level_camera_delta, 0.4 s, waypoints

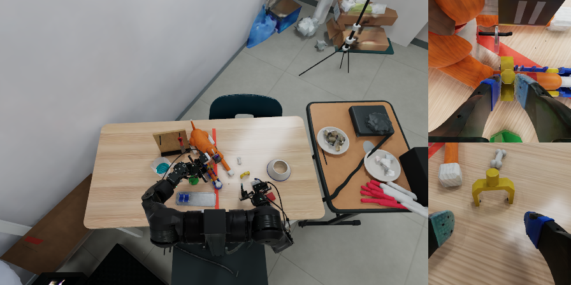R 159 1243 408, -32 39 86, 94 0 35, 69. L -52 1216 479, 57 74 37, 55 -1 -84, 13. Camera 1276, -1 89 46, 100 1 0

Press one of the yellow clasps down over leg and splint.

R500500500500500500501 L499514498499501502487
